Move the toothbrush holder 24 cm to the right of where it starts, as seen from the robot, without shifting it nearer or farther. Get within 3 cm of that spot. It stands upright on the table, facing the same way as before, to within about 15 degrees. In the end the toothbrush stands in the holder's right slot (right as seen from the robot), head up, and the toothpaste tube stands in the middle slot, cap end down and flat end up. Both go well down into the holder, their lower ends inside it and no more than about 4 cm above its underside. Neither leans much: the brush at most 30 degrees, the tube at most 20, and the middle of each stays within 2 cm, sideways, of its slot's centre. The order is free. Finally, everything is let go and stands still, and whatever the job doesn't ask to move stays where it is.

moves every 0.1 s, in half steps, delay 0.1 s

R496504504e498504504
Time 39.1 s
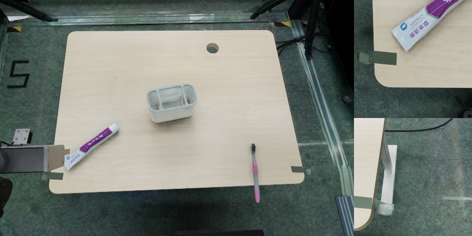C569 R628654277494562578600500507093e652634155 L427653286497595530600502504092e423638228

R483514513498500506500e491514516 L496498502
R467524526497500514500e482526531 L496498502
R446532539497498518500e474536545
R425540552495496520500e465544564
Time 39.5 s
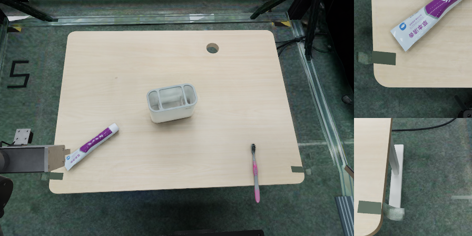C569 R624658282491563577600507506093e649638160 L427653286497595530600501504092e423638228

R402538565495494524500e458548580
R376534573495490524500e453546596
R354526576495486522500e448540607
R338518577495480518500e444530619
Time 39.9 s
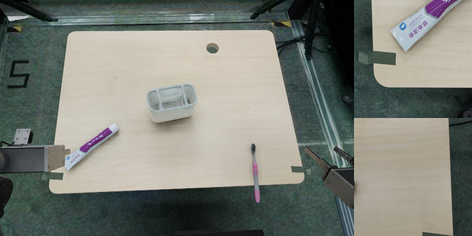C569 R601667296476563574596525510093e639647178 L427653286497595530600501504092e423638228

R326504575497476512500e441520629
R320492569498474506500e441506633
R323484561500472498500e441492637
R337476553505472490500e445478631
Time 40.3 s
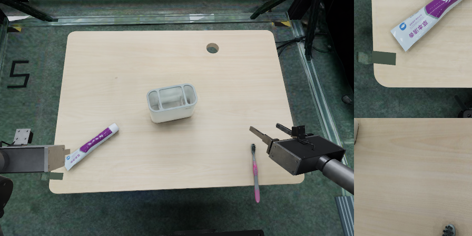C569 R563668312459563566591533525093e627650206 L427653286497595530600501504092e423638228

R355476548507474484500e447466625
R376474543509478480500e450456615
R402474541511482477500e453450602
R424474540511486477500e459448588
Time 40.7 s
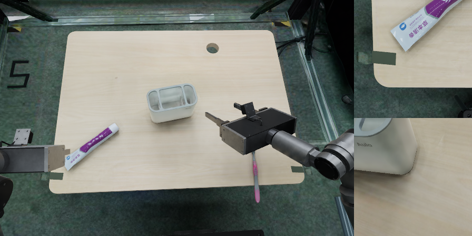C569 R534663322456566561588520542093e616643231 L427653286497595530600501504092e423638228

R446476537511490479500e466450570
R462478534513492481500e473458555
R477484527511496485500e482468539
R487492513505498490500e489480521
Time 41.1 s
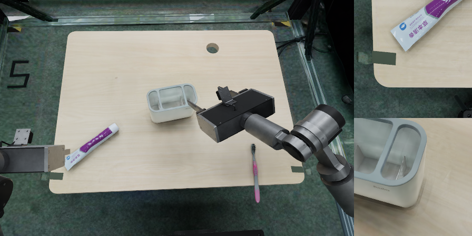C569 R524659330462567564587504548093e609634245 L427653286497595530600501504092e423638228

R496498504e496494508
hold
hold
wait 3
R498506504500502500475
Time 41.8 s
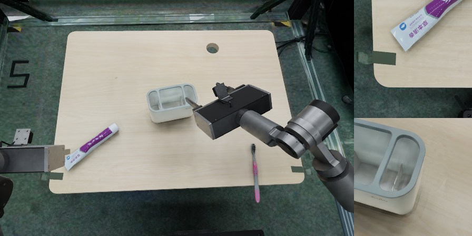C569 R523658331464567565587501549093e608631248 L427653286497595530600501504092e423638228

R498512508500506500475
R495516510500510500460
R495518512500512500470
R495518512502512500463
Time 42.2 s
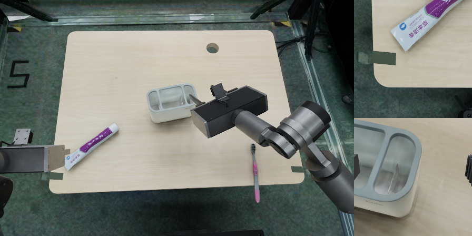C569 R522661333467567566590501544056e605631247 L427653286497595530600501504092e423638228

R495518510502512500475
R495520510500510500486
R495520512498510500495
R495518512500512500500
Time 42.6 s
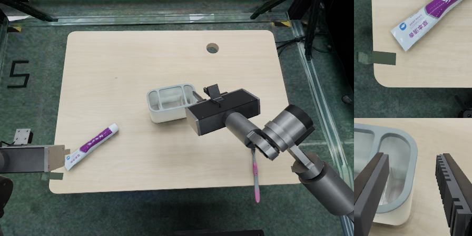C569 R522665335473567569594501535027e601630246 L427653286497595530600501504092e423638228

R493516512502512500500
R495518512500512498500
R495520512500512498500
R496518508500508500500
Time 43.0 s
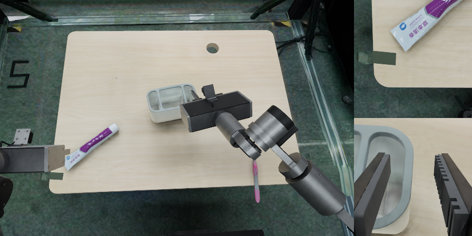C569 R521670338481567571597500526026e596628245 L427653286497595530600501504092e423638228

R496520506
R498522506
R498522506
R498518504e489502489
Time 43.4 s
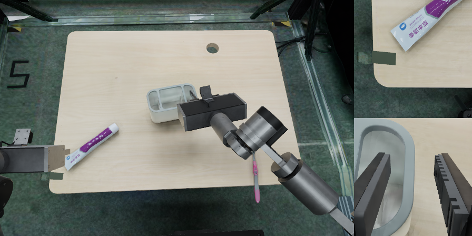C569 R520674339482567572597500524026e593627245 L427653286497595530600501504092e423638228

R500514502e489502489
R498512502
R498510502
R498504500500502500475
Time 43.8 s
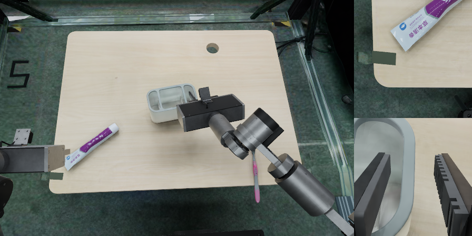C569 R520677340482567572597500524026e592627244 L427653286497595530600501504092e423638228

R500500500500502500475
R500500500500500500485
R500500500500500500495
R500500500500500500495
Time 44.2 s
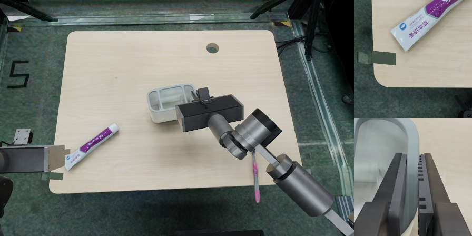C569 R519677340483567572597500523006e591627244 L427653286497595530600501504092e423638228

R500502500500500500495
R502494500
R504486500
R516476501
R528468501
R540468502
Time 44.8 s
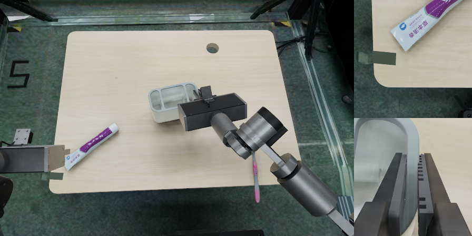C569 R522673340483567572597499524006e593628244 L427653286497595530600501504092e423638228

R548468505
R538480504
R524486501
R512494501
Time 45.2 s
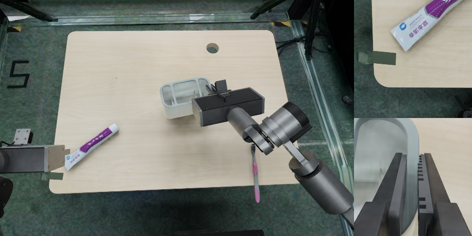C569 R530668341483567572597499524006e599630245 L427653286497595530600501504092e423638228

hold
hold
hold
R524508503498500502495e518510495
R586526509494500504495e561534481
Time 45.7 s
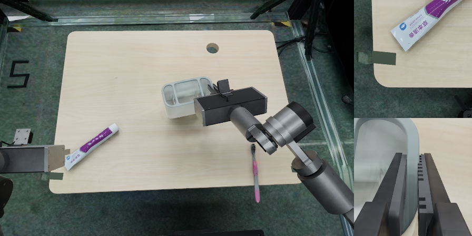C569 R531667341482567572597500524006e603632244 L427653286497595530600501504092e423638228

R663540515494500506495e606556462
R717536516498502502495e631558443
R712516507504504496495e621544438
R646504500506502494495e583524454
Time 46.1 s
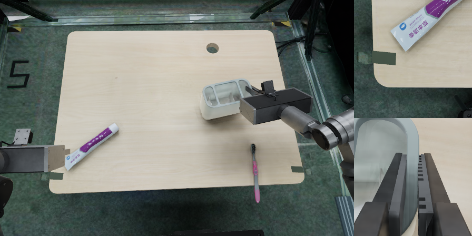C569 R567673343481568571597501524006e621641237 L427653286497595530600501504092e423638228

R558502497e533508480
R510502499
hold
hold
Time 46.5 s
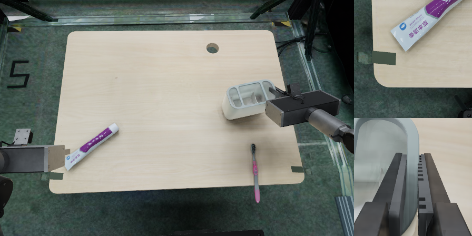C569 R580673343483567572597499523006e630644231 L427653286497595530600501504092e423638228

hold
R500506500
R500514500
R500516500
R500516500
R500512500
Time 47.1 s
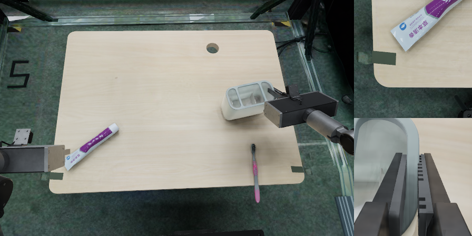C569 R580676343483567572597500524006e631644231 L427653286497595530600501504092e423638228

R500510500
R500506500500500500517
R500502500500500500517
R500500500500500500510
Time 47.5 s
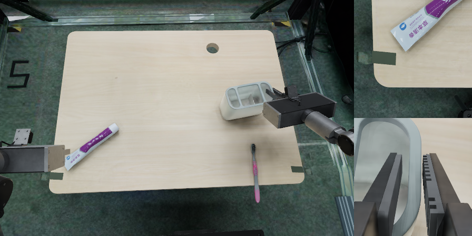C569 R580677344483567572597500523017e631644230 L427653286497595530600501504092e423638228

hold
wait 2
R502488496
R502478492
R501456478500500500515
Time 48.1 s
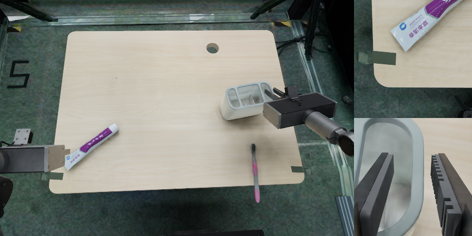C569 R579676343482567572597500523022e631644230 L427653286497595530600501504092e423638228

R500436464500500500515
R499432452500500500514
R497432446500500500509
R498450458
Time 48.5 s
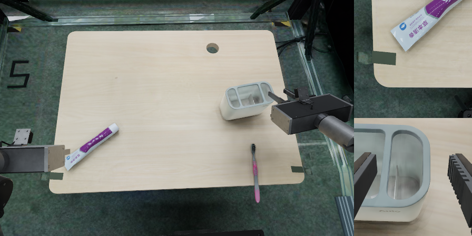C569 R579662334482567572597500524043e631644230 L427653286497595530600501504092e423638228

R499466472
R499484488
R498496498
hold
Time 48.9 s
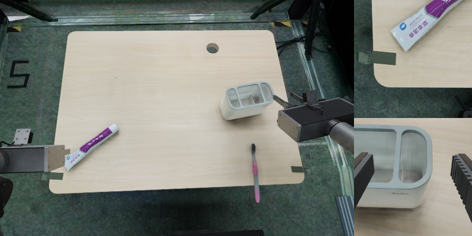C569 R579656329482567572597500524045e630644230 L427653286497595530600501504092e423638228

hold
R496514496494502502500e496498506
R489546481476506503500e483494517
R478580459456510504500e468486530
R469598434442514503500e460480542
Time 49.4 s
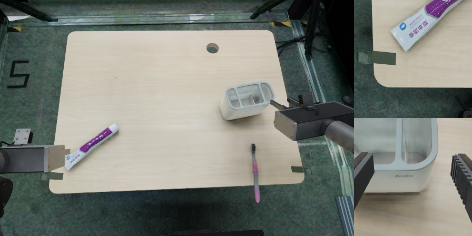C569 R578664326484576563598504520045e627643232 L427653286497595530600501504092e423638228

R467596410432514498500e453472548
R470576390430514494500e449468547
R478550383433516488500e452466543
R488526389441514485500e456466540
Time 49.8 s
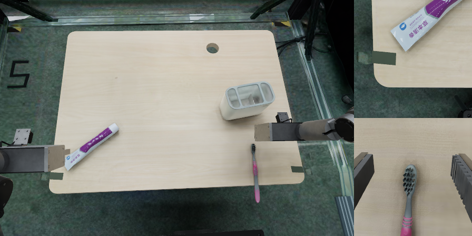C569 R572683305491598519600508504045e618638241 L427653286497595530600501504092e423638228

R493506413457510488500e467474526
R497496448474504491500e479484515
R499496482490500495500e492492508
hold
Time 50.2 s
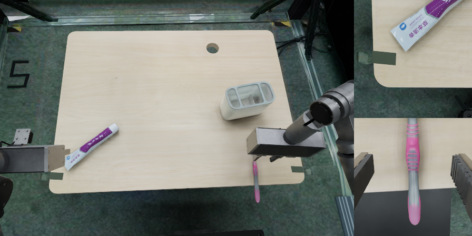C569 R570684289500600492600500496045e612633247 L427653286497595530600501504092e423638228

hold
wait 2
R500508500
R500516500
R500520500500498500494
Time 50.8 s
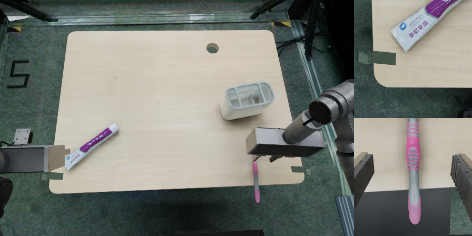C569 R570685289500600491600500496045e611633247 L427653286497595530600501504092e423638228

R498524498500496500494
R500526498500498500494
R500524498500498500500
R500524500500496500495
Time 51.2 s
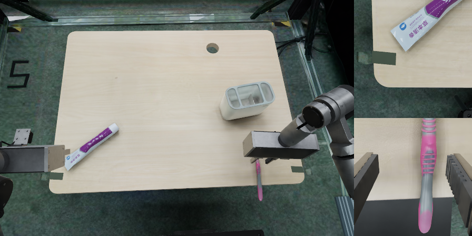C569 R569690289500600491600500498039e612634245 L427653286497595530600501504092e423638228

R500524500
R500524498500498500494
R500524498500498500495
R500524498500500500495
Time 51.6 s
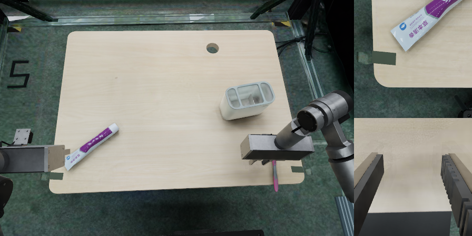C569 R569695289500600491600500500033e612635244 L427653286497595530600501504092e423638228

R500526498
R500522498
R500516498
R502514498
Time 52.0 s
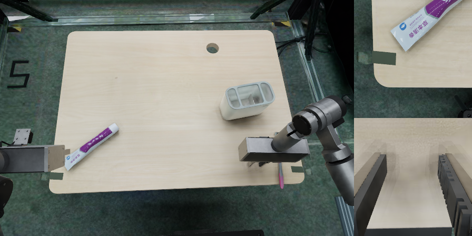C569 R569700288500600491600500500030e612636242 L427653286497595530600501504092e423638228

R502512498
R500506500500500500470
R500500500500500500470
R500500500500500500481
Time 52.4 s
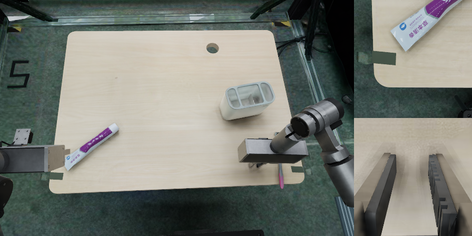C569 R569702288500600491600500500013e612637242 L427653286497595530600501504092e423638228

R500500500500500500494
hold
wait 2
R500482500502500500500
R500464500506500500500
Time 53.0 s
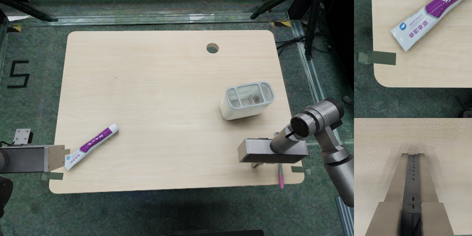C569 R569701288500600492600500500000e613637241 L427653286497595530600501504092e423638228

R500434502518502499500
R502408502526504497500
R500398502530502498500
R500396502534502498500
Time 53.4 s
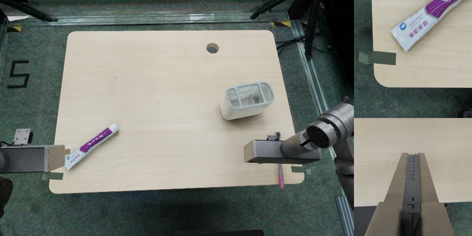C569 R569685288501600507600499498000e614638241 L427653286497595530600501504092e423638228

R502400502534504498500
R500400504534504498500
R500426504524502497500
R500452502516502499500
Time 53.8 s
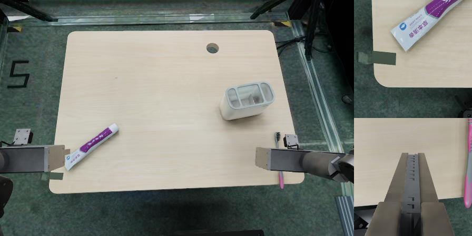C569 R570664289503595531600498495000e613637242 L427653286497595530600501504092e423638228

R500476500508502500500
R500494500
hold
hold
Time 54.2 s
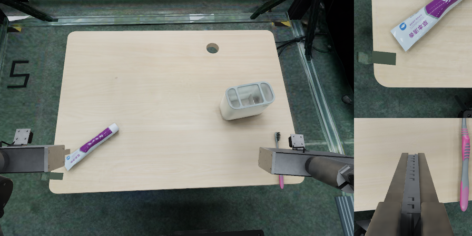C569 R570660289504593536600498494000e612636243 L427653286497595530600501504092e423638228

R506508502496500500525
R514518507492500502525
R514518507492500502518
R516518507492500500525
R516520507490498499520
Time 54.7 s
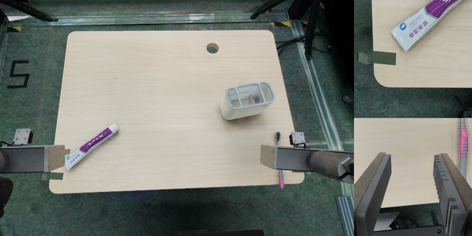C569 R572663290503595531600498494030e614636243 L427653286497595530600501504092e423638228

R516520507490498501510
R518520509490500501500
R518520509490500501500
R518520507490500501500
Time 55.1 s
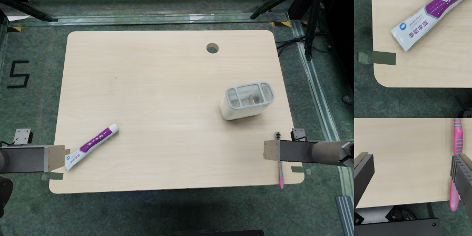C569 R576667292503597523600498495045e617636244 L427653286497595530600501504092e423638228

R510512505494500500500
R510512505494500500500
R516518507490500501500
R518520509490500501500
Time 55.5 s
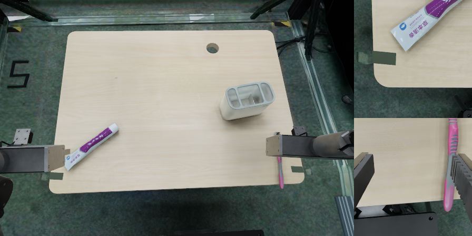C569 R579671293502598517600499496045e619636244 L427653286497595530600501504092e423638228

R516520509490500501500
R516520507490500501500
R518518507492500500500
R512512507494500500500
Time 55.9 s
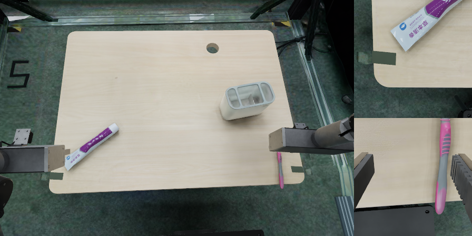C569 R582675295501600510600499496045e621635245 L427653286497595530600501504092e423638228

R510512507494500502500
R512516507492500502500
R514516505492500500500
R512512505494500500500
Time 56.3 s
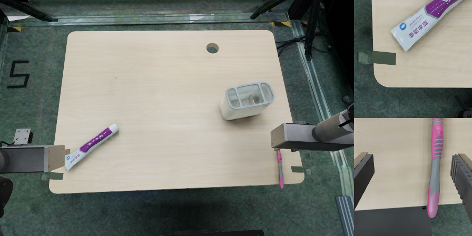C569 R585679296501600504600499496045e622635246 L427653286497595530600501504092e423638228

R510510507494500502500
R510512505
R510510505496500500500
R508508504494500500500
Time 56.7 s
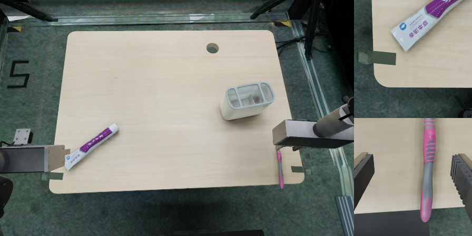C569 R587681297501600500600499496045e623634247 L427653286497595530600501504092e423638228

R506508504
R506508502496500502500
R506506502
R504504502
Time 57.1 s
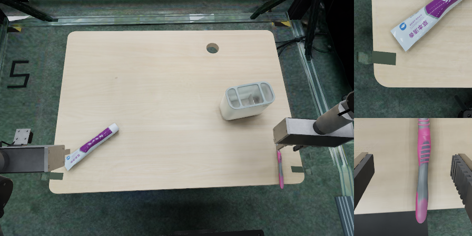C569 R589683297500600497600500496045e624633248 L427653286497595530600501504092e423638228

R504504502498500500500
R504504502
R504504502498500500500
R504504502
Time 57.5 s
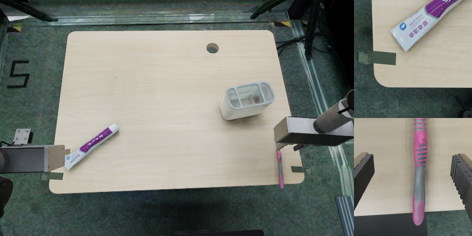C569 R589684298500600495600500496045e624633248 L427653286497595530600501504092e423638228

R502504502498500500500
R502504502
R504504502498498500500
R504504502496498500500
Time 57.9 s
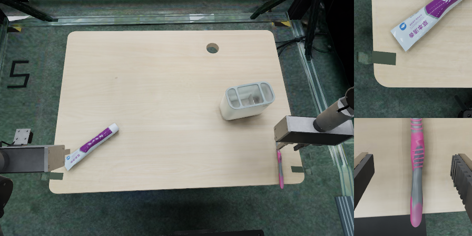C569 R590685298500600494600499496045e624633249 L427653286497595530600501504092e423638228

R504504502
R504504502
R504504502498500502500
R504504502
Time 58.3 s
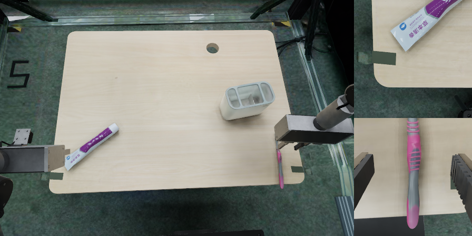C569 R591686299500600492600499496045e625632250 L427653286497595530600501504092e423638228

hold
hold
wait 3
R500506500
R498514500
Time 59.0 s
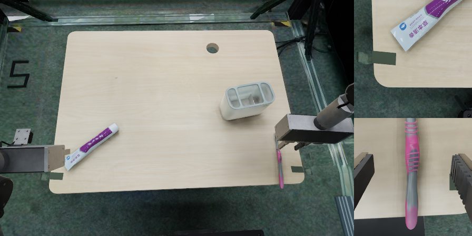C569 R591686299500600492600500496045e625632250 L427653286497595530600501504092e423638228

R498520500498500500494
R500522500498498500494
R500522500500498500494
R498522500500500500495
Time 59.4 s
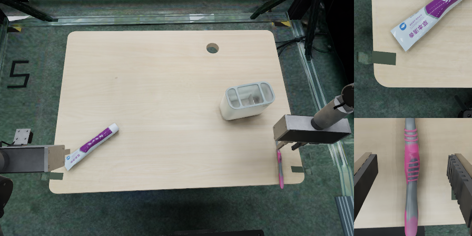C569 R591690300499600491600500497040e625632249 L427653286497595530600501504092e423638228

R498522500500500500494
R498524498
R500524498500500500495
R500522498
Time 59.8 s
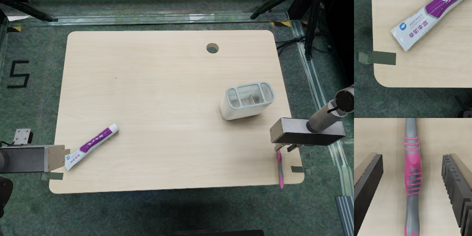C569 R591695300499600491600501497034e625634248 L427653286497595530600501504092e423638228

R500522498500500498495
R500522498
R500518498
R500516498
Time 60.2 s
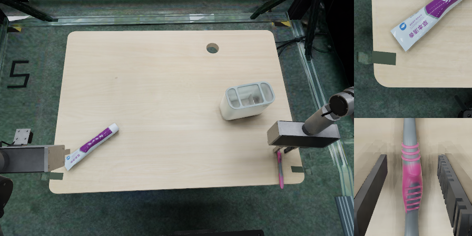C569 R591700299500600491600500497029e625635247 L427653286497595530600501504092e423638228

R500512498
R500510498
R500506500500500500471
R500502500500500500471
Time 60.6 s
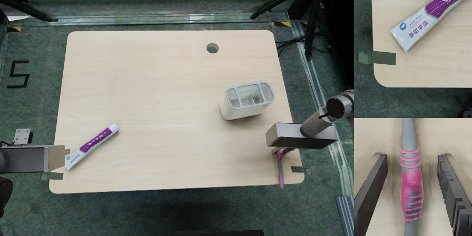C569 R591702299500600491600500496024e624635246 L427653286497595530600501504092e423638228

R498498498500498502482
R500496498500498500490
R502500500500500500490
R500500500500500500490
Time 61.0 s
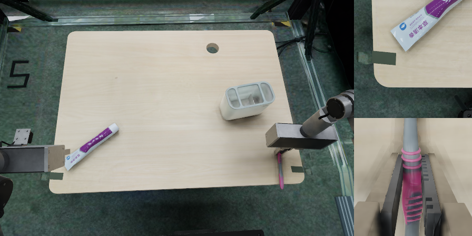C569 R591702299500600491600500497011e624635246 L427653286497595530600501504092e423638228

R498480504502500500490
R498462506506500498490
R495432518518502497490
R492408530528502495491
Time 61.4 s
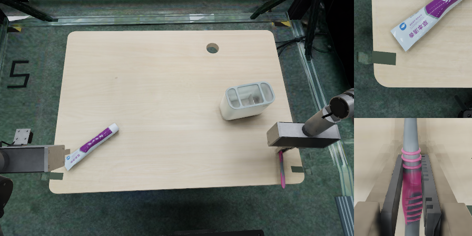C569 R590696300501600496600499498011e625635246 L427653286497595530600501504092e423638228

R492400534532502494491
R490398536536502494490
R490400536536502494491
R490402536534502494491
